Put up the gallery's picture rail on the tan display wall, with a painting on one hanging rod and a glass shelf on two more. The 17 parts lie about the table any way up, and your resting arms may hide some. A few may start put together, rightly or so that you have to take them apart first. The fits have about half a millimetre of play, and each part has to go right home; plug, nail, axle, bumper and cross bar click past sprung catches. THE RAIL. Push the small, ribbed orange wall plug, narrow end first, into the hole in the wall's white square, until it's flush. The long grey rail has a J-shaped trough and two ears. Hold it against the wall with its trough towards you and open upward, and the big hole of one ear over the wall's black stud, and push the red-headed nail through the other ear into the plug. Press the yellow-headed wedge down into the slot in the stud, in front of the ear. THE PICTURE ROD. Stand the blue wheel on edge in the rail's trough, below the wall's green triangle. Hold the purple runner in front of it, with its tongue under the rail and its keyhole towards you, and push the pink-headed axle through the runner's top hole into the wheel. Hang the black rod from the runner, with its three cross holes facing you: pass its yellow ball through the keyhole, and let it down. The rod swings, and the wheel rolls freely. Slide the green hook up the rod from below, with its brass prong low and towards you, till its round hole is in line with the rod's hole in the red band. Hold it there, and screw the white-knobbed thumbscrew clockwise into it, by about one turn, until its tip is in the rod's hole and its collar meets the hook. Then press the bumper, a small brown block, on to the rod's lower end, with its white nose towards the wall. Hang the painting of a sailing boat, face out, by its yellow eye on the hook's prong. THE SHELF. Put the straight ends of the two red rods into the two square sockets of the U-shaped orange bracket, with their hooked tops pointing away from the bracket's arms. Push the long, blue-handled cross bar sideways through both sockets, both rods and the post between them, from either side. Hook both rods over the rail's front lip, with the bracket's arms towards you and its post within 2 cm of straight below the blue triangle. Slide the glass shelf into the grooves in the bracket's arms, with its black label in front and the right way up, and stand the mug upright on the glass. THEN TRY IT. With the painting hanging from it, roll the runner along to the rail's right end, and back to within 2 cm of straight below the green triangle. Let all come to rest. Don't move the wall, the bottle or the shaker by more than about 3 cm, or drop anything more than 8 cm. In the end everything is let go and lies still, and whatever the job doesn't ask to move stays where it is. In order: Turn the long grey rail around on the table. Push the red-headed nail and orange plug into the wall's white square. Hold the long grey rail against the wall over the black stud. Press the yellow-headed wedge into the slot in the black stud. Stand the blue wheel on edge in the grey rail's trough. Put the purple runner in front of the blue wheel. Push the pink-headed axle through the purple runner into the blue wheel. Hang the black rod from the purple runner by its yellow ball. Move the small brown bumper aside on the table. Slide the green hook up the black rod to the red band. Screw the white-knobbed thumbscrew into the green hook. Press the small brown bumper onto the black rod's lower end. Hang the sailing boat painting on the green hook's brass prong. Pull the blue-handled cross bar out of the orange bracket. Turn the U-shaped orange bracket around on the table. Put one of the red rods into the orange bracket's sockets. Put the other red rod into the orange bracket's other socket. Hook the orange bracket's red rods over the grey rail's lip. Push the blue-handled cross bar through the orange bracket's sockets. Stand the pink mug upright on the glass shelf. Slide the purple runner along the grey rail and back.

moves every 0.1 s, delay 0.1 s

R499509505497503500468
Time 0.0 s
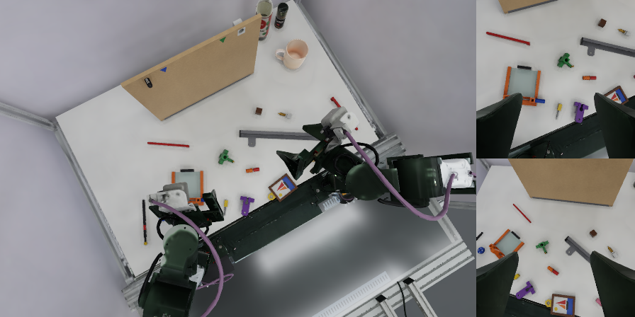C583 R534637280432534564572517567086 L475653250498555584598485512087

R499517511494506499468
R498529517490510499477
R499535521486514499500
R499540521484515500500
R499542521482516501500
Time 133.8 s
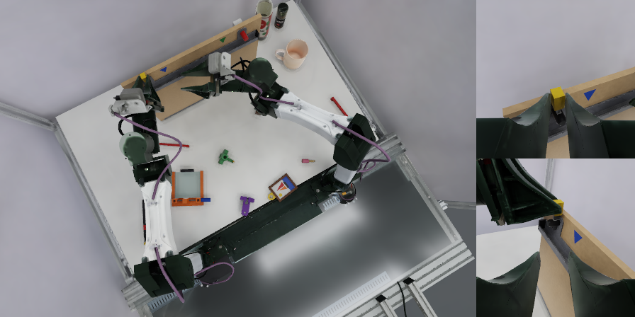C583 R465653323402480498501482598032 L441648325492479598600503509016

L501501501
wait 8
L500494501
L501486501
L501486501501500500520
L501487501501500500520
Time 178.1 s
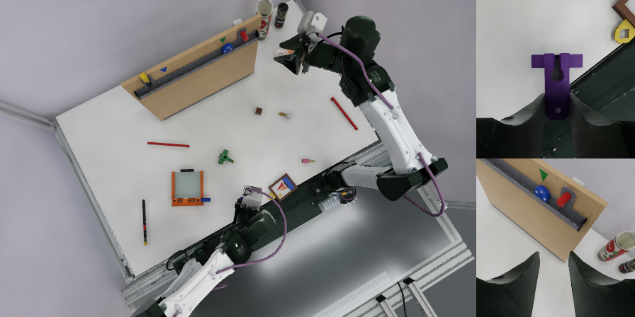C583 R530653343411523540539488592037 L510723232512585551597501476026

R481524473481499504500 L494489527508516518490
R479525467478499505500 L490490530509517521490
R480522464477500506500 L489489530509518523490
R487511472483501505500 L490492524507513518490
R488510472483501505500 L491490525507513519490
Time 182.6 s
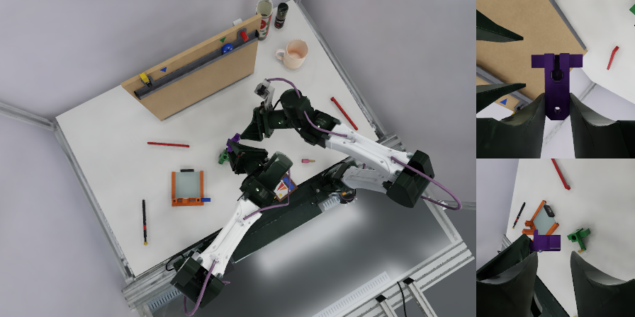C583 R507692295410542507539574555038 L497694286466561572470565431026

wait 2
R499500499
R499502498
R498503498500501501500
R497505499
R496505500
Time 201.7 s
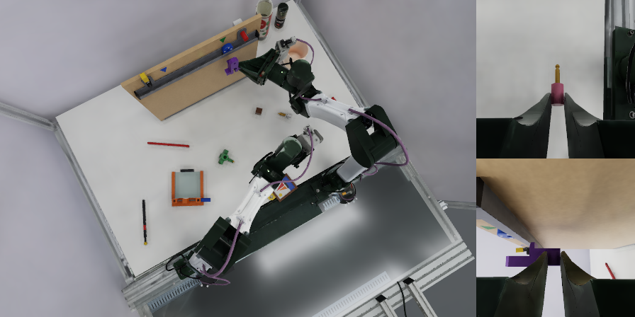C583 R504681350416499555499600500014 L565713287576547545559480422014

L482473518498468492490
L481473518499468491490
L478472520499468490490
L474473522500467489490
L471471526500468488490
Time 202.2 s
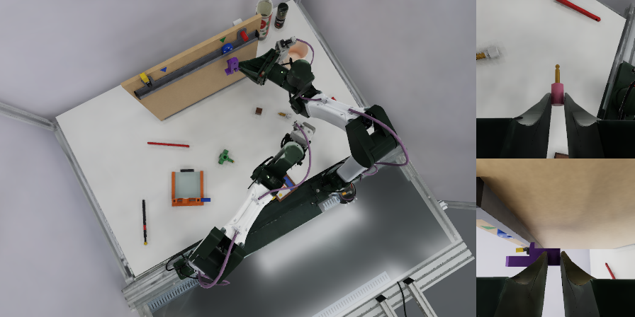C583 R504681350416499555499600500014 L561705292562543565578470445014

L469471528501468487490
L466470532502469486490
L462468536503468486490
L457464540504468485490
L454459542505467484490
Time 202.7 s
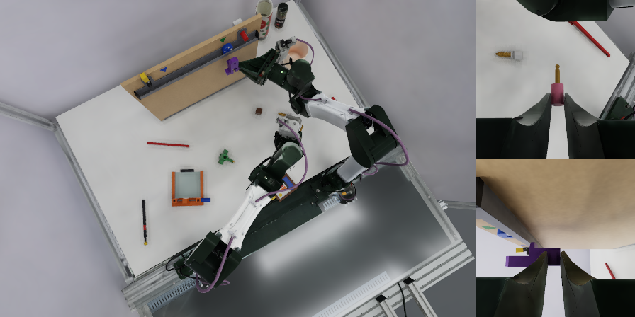C583 R504681350416499555499600500014 L553701299545539580586458472014

L454453541507468483490
L455448540508469482490
L454448537509469482490
L452448535509470482490
L451450532509470482490
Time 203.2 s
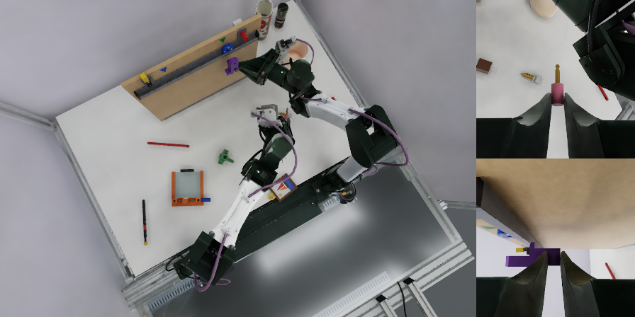C583 R504681350416499555499600500014 L540691311525532591582443497014

L449450530509470482490
L447450527510470482490
L446451524510470482490
L444453521511471483490
L443453520511471483490
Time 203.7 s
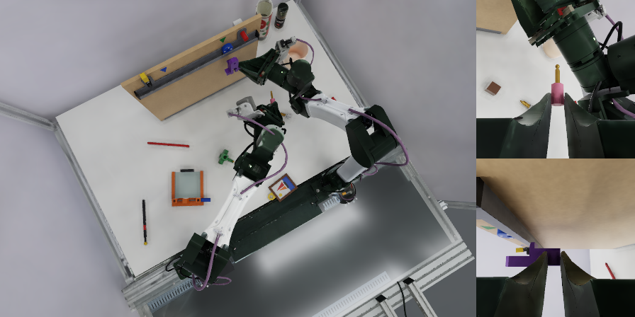C583 R504681350416499555499600500014 L528681319506524597569429513014

L445456518511473484490
L450459516510476486490
L457465512509479489490
L463472511507483491490
L467478510506486494490
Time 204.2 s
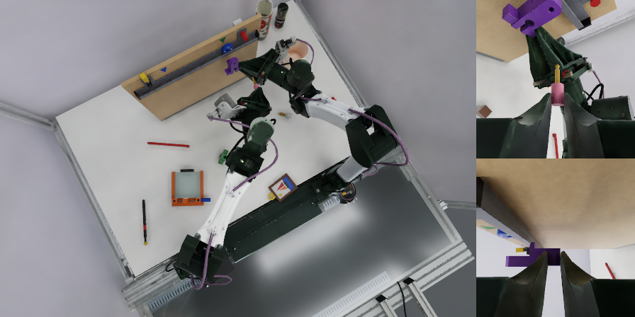C583 R504681350416499555499600500014 L515670326486516598551417521014

L470482510504488496490
L472486509503489497490
L477490508502490498490
L479495508501491499490
L480499509500492500490
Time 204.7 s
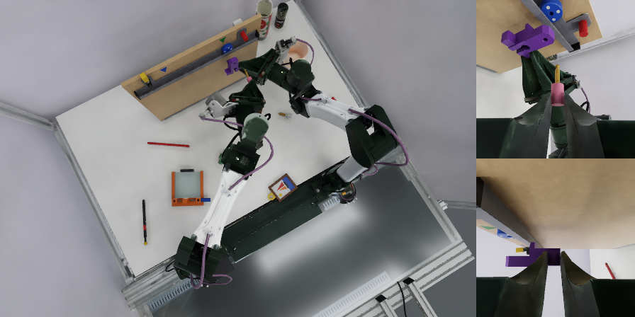C583 R504681350416499555499600500014 L510665328482513598545413519014

L479501511500492501490
L479503513499492502490
L482507511499493502490
L485509509498493502490
L487510506498494502490
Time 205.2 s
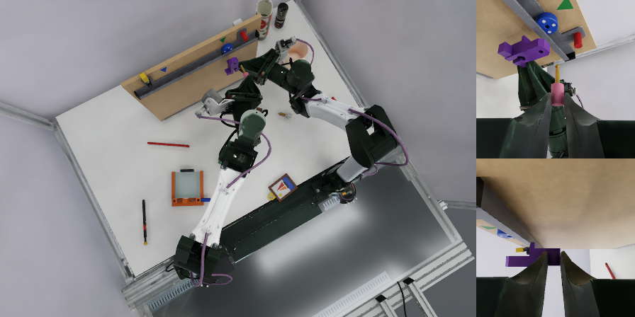C583 R504681350416499555499600500014 L508662330480511597544412519014

L488509506498494502490
L487509506498494502490
L488509506498494502490
L488508505498494502490
L490505503499496501490
L494501501
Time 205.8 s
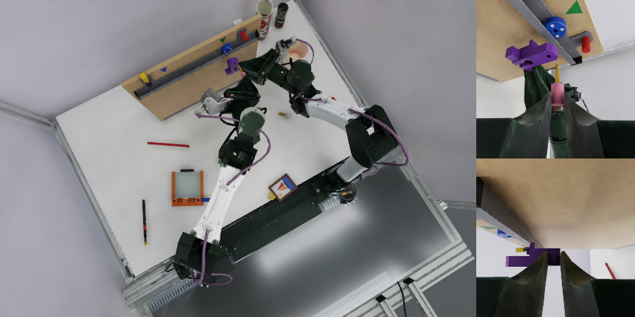C583 R504681350416499555499600500014 L506665332477513596544413522014

L497498500
L500497500
L501497499
L501498500
L502498500
L502498499
L502498499
L501498500
L501498500
L501498500
L501498500
R499499501 L501498501
R498498502 L501498502
R497498504 L501498504
R496497506 L500498505
R495496509500499500490 L499499507
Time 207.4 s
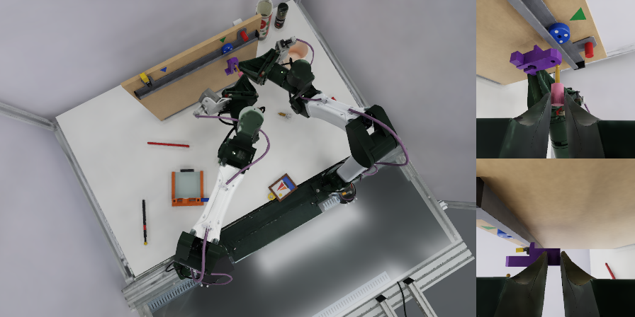C583 R504681350416499555499600500014 L504664332475512596544413523015

R494498510 L498503509
R494500511 L497506510
R495501510 L497508510
R496500509 L497507510
R497499508 L497506509
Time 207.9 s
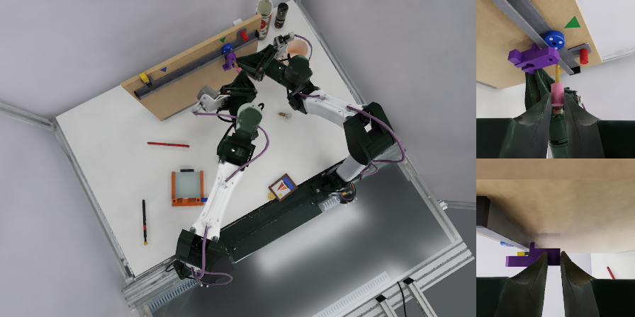C583 R502680353416498555498600501014 L503663334474511596543412522015

R497498506 L497506509
R498498506 L498508508497501501490
R498499505 L499510507497501502490
R498499505 L499511507497502502490
R498500504 L500512505496502502490
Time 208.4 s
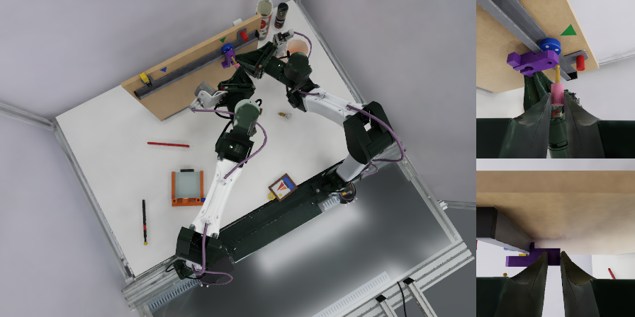C583 R502679354416498555498600501014 L502662336474510596542412520015

R499500503 L500511504496501502490
R499500503 L500510503497501502490
R499500503 L501510503497501502490
R499500503 L501512502496501502490
R499500503 L500511502496501502490
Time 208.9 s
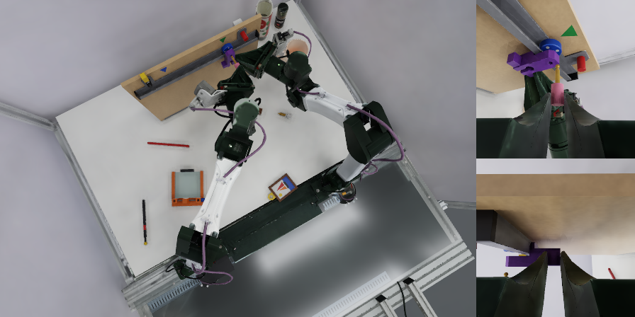C583 R501679355416499555499600500014 L502662337474510596542412521015

L500508501497501502490
L499503501
hold
hold
hold
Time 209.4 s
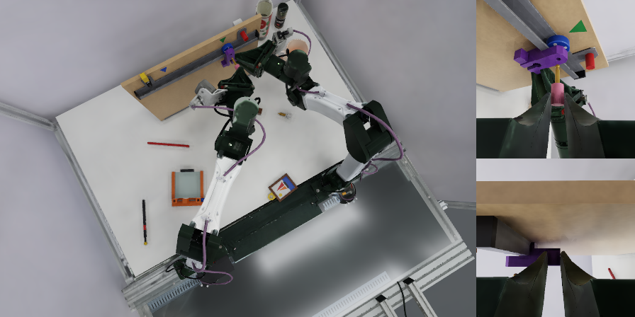C583 R501679355416499554499600500014 L502665338475512596544413523015

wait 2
L500500501
L499500503
L499501505
L498502506
L498502504
L499501502
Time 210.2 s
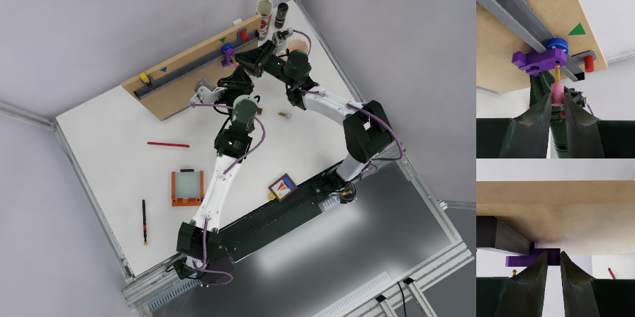C583 R501679355416499554499600500014 L501665339475512596544413523015

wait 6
L500500500
L499501500
hold
L498500500
L498500501
L498500501
L498500501
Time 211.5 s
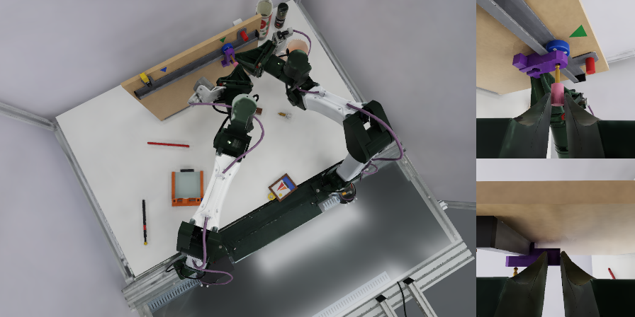C583 R501679355416499554499600500014 L501665339475512596544413523015

L498500502
L499500503
L498501504
L498501504
L497501504
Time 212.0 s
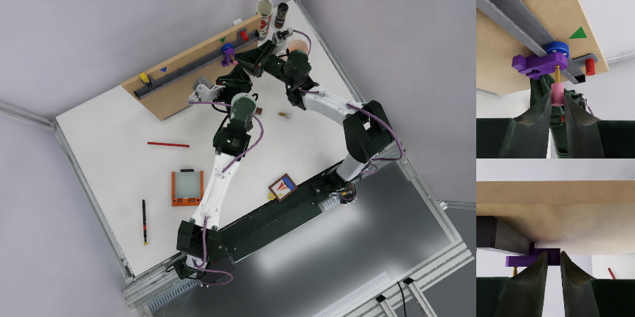C583 R501679355416499554499600500014 L501665340475512596544413522015

L497500504
L497500503
L498500502
hold
hold
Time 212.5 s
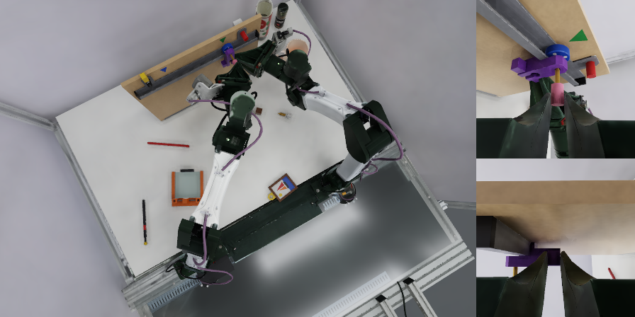C583 R501679355416499554499600500014 L500665341475512596544413522015

hold
L499500501
R499500500 L498500502
L498500503
L498500503
L498500504
L498500504
L498500504
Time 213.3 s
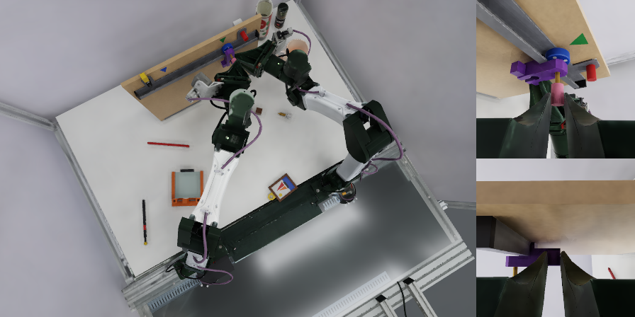C583 R501679355416499554499600500014 L499665343475512596544413523015

L499500503
L499500503
L499500503
L499500503
L499500502
